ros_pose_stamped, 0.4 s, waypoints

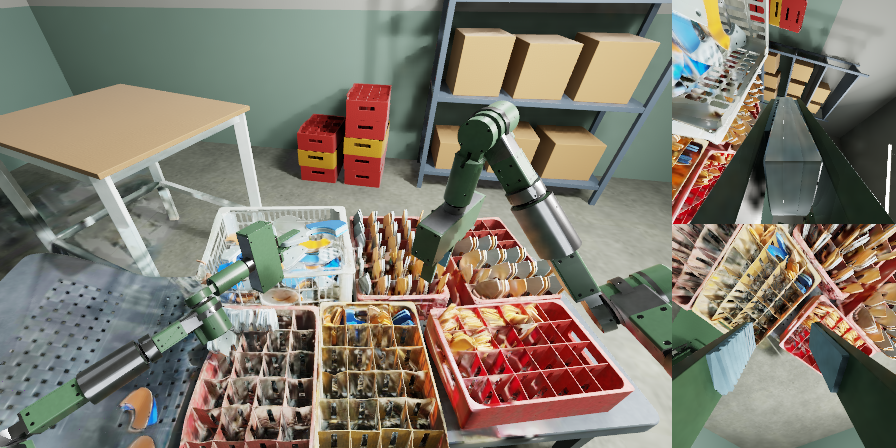R 584 -198 444, 5 1 -100, 71 -70 2, 50. L 774 109 368, 80 -59 -12, 24 13 96, 12. Base. Camera 135 -1 910, 79 0 -62, 0 -100 -1
right_pose: {position: {x: 0.5842, y: -0.1979, z: 0.4437}, orientation: {x: 0.923, y: 0.385, z: 0.025, w: 0.002}}
right_gripper: {position: 0.0499}
left_pose: {position: {x: 0.7736, y: 0.1094, z: 0.3685}, orientation: {x: 0.621, y: 0.418, z: 0.224, w: 0.624}}
left_gripper: {position: 0.0119}
base: {forward: 0.0000, left: 0.0000, turn_left: 0.000}

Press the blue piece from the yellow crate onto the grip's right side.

right_pose: {position: {x: 0.5840, y: -0.1976, z: 0.4438}, orientation: {x: 0.921, y: 0.389, z: 0.024, w: 0.001}}
right_gripper: {position: 0.0506}
left_pose: {position: {x: 0.8431, y: 0.1548, z: 0.3484}, orientation: {x: 0.658, y: 0.524, z: 0.281, w: 0.463}}
left_gripper: {position: 0.0000}
